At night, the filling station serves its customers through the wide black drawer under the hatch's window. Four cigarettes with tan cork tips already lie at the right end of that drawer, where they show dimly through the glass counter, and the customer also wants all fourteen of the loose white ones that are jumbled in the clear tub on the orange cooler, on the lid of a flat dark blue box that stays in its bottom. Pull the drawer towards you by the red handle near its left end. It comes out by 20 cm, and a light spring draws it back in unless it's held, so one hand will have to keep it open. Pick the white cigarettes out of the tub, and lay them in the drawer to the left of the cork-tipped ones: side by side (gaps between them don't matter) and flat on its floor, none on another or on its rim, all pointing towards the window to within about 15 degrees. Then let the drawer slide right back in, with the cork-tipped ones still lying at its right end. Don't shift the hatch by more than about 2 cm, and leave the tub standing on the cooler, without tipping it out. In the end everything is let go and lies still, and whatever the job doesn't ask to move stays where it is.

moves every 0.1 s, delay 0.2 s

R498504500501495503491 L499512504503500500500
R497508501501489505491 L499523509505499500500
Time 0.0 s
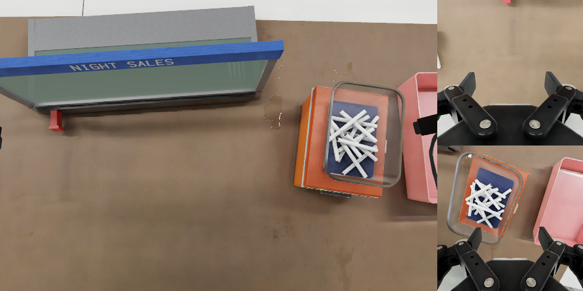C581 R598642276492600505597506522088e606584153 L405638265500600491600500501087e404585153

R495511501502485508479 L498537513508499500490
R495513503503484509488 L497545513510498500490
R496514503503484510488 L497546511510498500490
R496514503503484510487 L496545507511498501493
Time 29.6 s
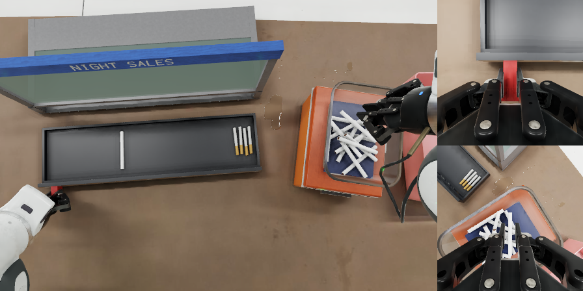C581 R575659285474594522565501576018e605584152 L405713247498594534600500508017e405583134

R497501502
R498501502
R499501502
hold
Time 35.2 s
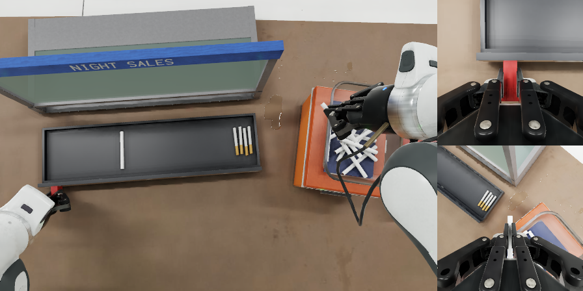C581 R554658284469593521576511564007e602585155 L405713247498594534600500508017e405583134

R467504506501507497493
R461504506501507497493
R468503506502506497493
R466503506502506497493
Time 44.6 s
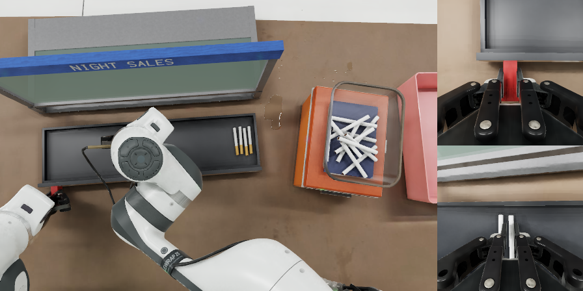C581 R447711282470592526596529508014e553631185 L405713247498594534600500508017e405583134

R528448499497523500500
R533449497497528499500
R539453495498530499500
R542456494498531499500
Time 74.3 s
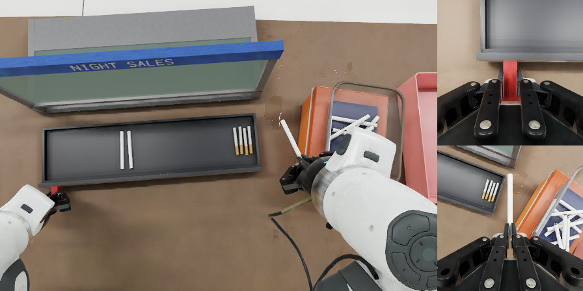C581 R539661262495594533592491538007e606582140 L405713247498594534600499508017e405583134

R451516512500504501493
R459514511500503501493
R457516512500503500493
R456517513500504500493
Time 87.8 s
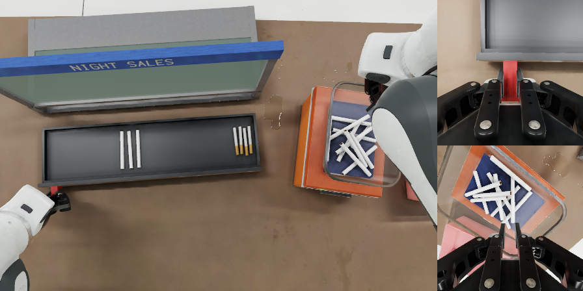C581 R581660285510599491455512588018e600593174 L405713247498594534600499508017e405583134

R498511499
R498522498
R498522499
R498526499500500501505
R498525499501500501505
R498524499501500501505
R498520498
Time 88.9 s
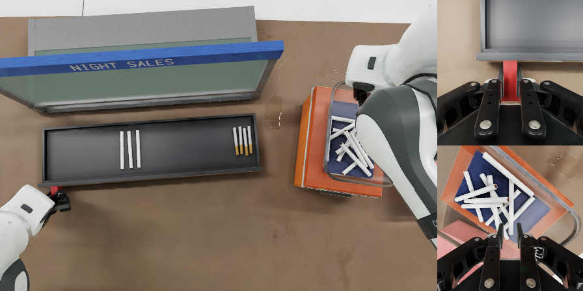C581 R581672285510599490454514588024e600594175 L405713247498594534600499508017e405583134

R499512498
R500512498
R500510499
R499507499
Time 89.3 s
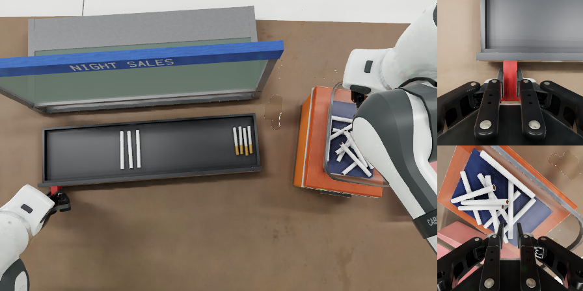C581 R581674285510599490454514588024e600594175 L405713247498594534600499508017e405583134

R499505499
R499504499
R499504499
R499504499
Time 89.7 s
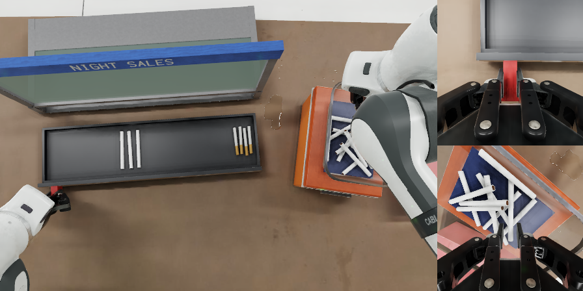C581 R581675285510599490454514588024e600594175 L405713247498594534600499508017e405583134

R499503498
R499501497
R500499497501501501476
R500497497501501501476
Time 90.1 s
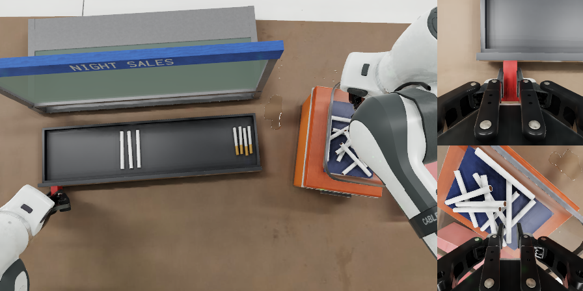C581 R581677285510599491454513588024e600594175 L405713247498594534600499508017e405583134

R500496497501501500476
R500497497500501500492
R499498497500501500492
R499500498500501500492
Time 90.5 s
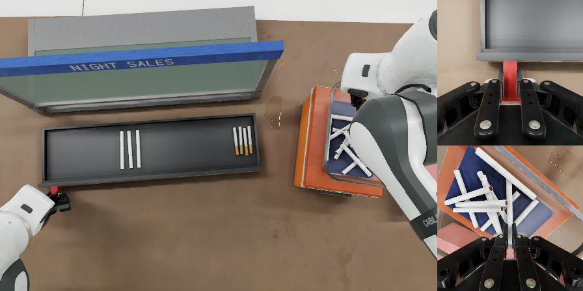C581 R581676285510599492454512588008e600593174 L405713247498594534600499508017e405583134

hold
hold
hold
hold
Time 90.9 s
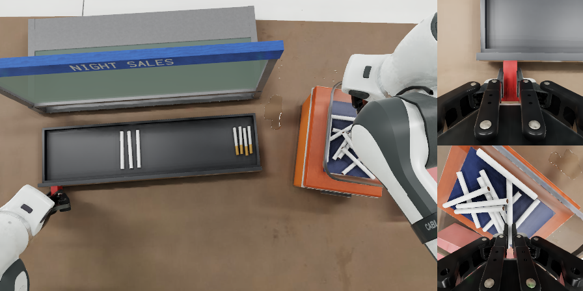C581 R581676284510599492455512588008e600593173 L405713247498594534600499508017e405583134

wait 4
R505498504
R511495508
R517492511
R522490514
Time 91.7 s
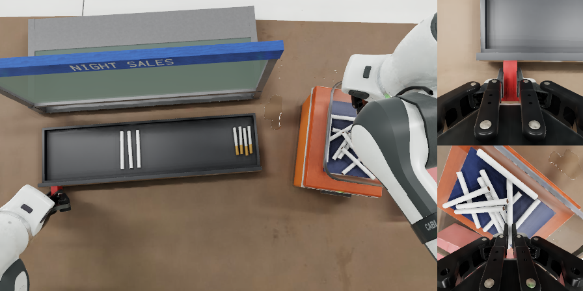C581 R581676284510599492455512588008e600593173 L405713247498594534600499508017e405583134

R521485515
R519482515
R513476512498497500493
R508472510498497500493
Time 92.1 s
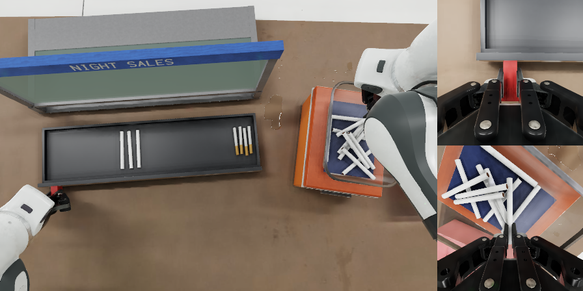C581 R586673287509599493457510590007e601593174 L405713247498594534600499508017e405583134

R505468509498497500493
R503466508498497500493
R503460507498497500493
R502454507498497500493
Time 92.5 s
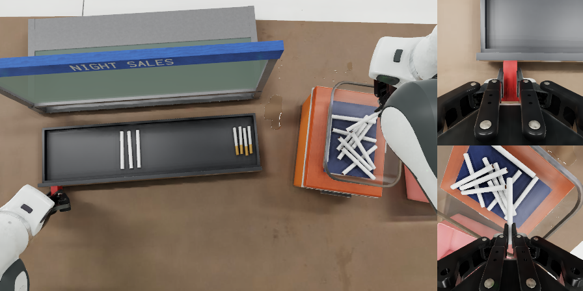C581 R588663287509599493456510589007e602593174 L405713247498594534600499508017e405583134

R502465507498497500493
R501479508498498500493
R500494508497498500493
R500502508497497500493
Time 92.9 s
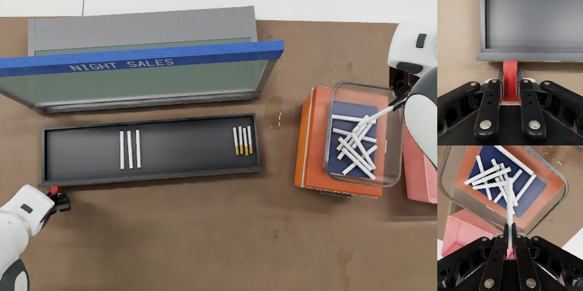C581 R588652287509599494456510589007e602593174 L405713247498594534600499508017e405583134

R500504508497497500493
R500503507497497500493
R500500507
R500496507
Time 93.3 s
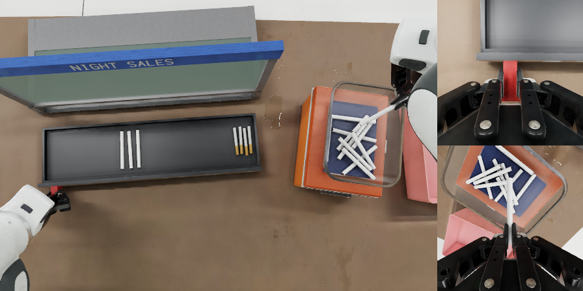C581 R589654288510599491455513588007e602594176 L405713247498594534600499508017e405583134

R500493505
R500493502
R500494500
R501497499
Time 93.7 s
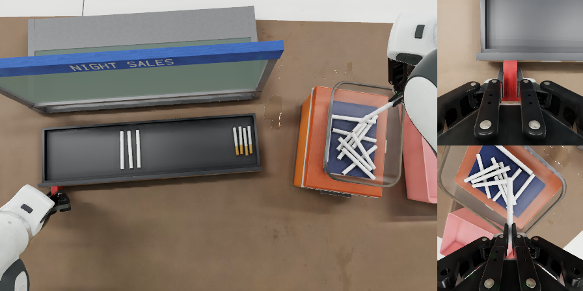C581 R588653290509599491454513588007e601596178 L405713247498594534600499508017e405583134

R502500498
R502501498
R501501498
R501501498
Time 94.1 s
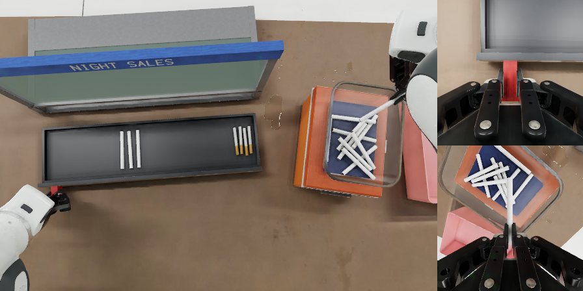C581 R588652290510599491454512588007e601596179 L405713247498594534600499508017e405583134

R500501498
R500501498
R500501498
R500501498
R500501498
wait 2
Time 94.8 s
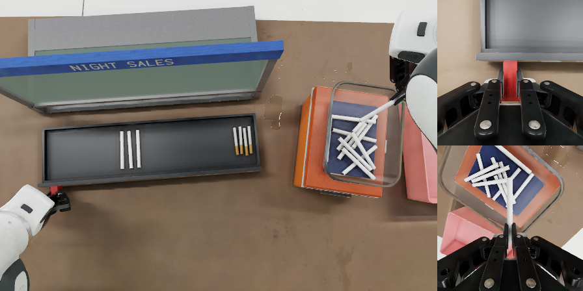C581 R588653290510599491454513588007e601596179 L405713247498594534600499508017e405583134

hold
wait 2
R491499498502505501493
R482499497503510501493
R468501494503517502493
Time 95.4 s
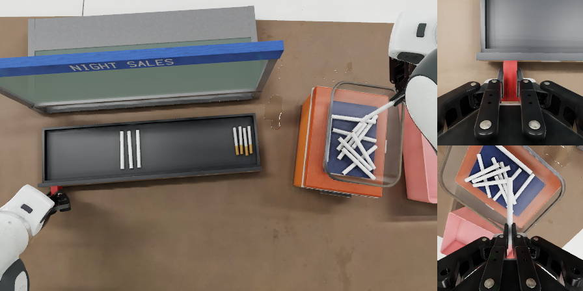C581 R588653289509599491454513588007e601596178 L405713247498594534600499508017e405583134

R458503492504522503493
R464503494503519502493
R463505493503519502493
R461506493503521502493
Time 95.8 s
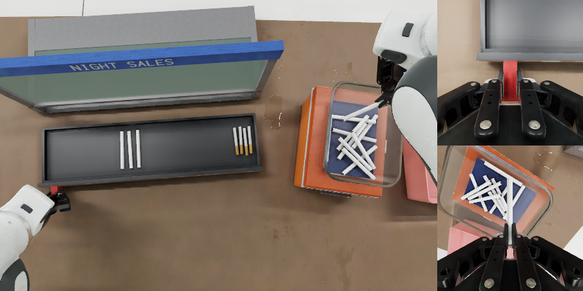C581 R578653288506600493469508595007e599595176 L405713247498594534600499508017e405583134

R464507494503519503493
R460508494503519503493
R458509493503520503493
R459509493502520503493
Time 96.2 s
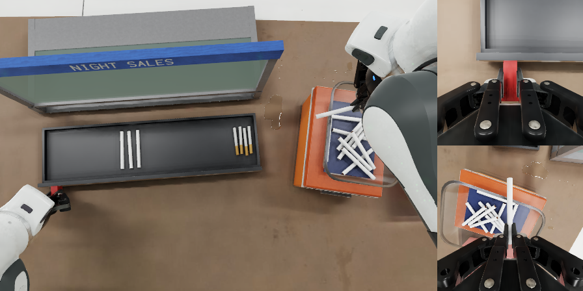C581 R567655286502600495486505599007e597594174 L405713247498594534600499508017e405583134

R456510493502520503493
R455511493503520503493
R454511493503519503493
R453512492503519502493
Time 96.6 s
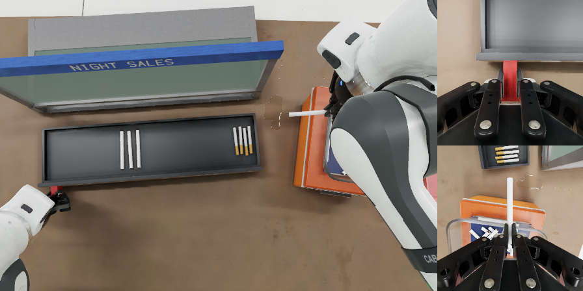C581 R554658284499600498505502600007e595593173 L405713247498594534600499508017e405583134

R453513492502519503493
R453513492503519503493
R465510495502515502493
R465511496502514502493
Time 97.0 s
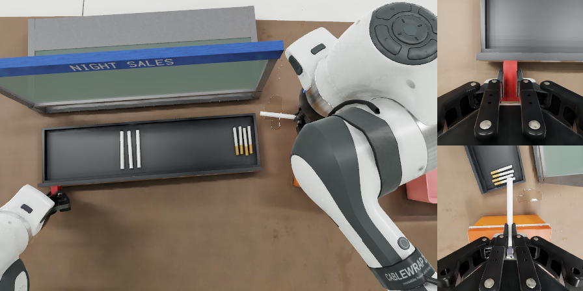C581 R540662282497600501523500597007e592593172 L405713247498594534600499508017e405583134

R463512497502515502493
R457515497502517502493
R463514498502514502493
R461516500502514502493
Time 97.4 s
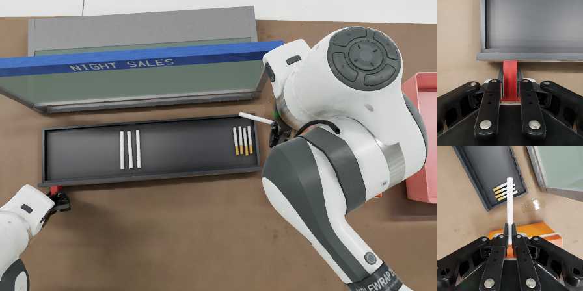C581 R529666279495600504538498592007e590593171 L405713247498594534600499508017e405583134

R459518502502514502493
R455521503502516501493
R462518504502513501493
R461519505503514500493
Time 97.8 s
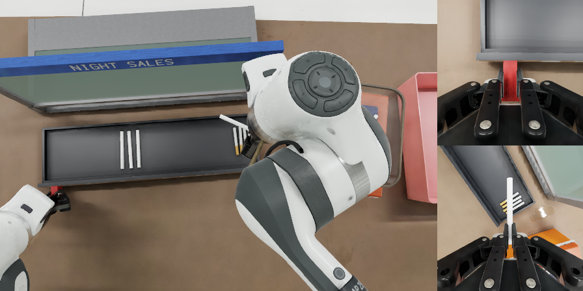C581 R519669276493600506549498587007e587594171 L405713247498594534600499508017e405583134

R460519506503515500493
R457520506504517500493
R453521506504516500493
R451522507504515499493
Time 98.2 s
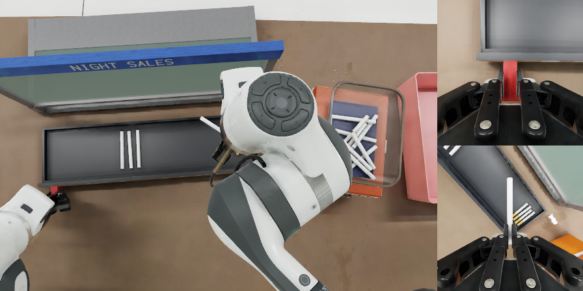C581 R506674274491599509563499578007e583596172 L405713247498594534600499508017e405583134

R451522508504514499493
R460518511503511499493
R460518512504511500493
R459519513504513500493
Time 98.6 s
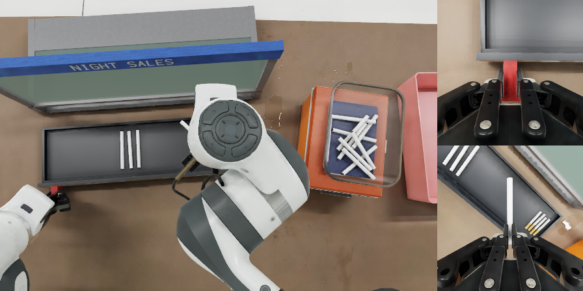C581 R495679271491599511571499570007e579598173 L405713247498594534600499508017e405583134

R455521512504515500493
R461518512504512499493
R459520512504513499493
R458522513505515500493
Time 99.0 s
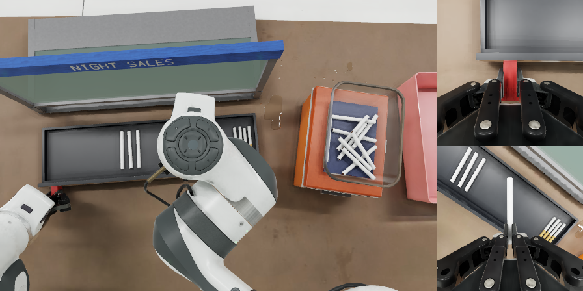C581 R485684270491599513579499561007e573602175 L405713247498594534600499508017e405583134

R454524513506518500493
R464520514505514500493
R463522513505516500493
R462524513506519501493
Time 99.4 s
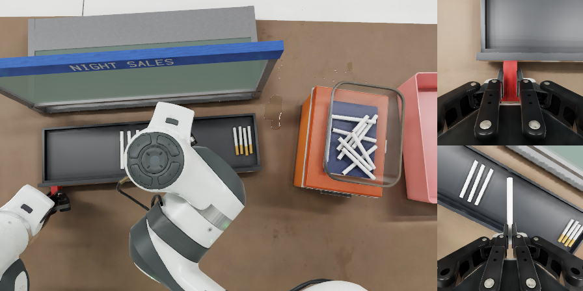C581 R473690268492598516587499549007e566608177 L405713247498594534600499508017e405583134

R467521514506518501493
R466525513506520501493
R468527513507523501493
R474527514507525501493
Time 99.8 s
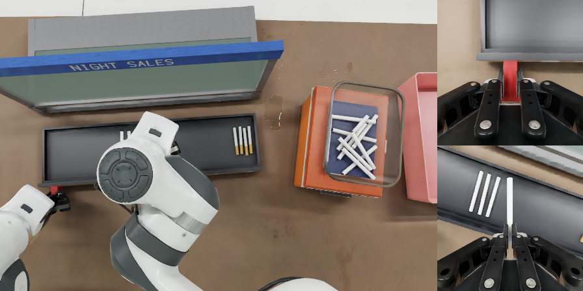C581 R466695267493598519594500535007e561613177 L405713247498594534600499508017e405583134

R478527514507525501493
R485530514506518501493
R490531514505511500493
R493530513505506500493
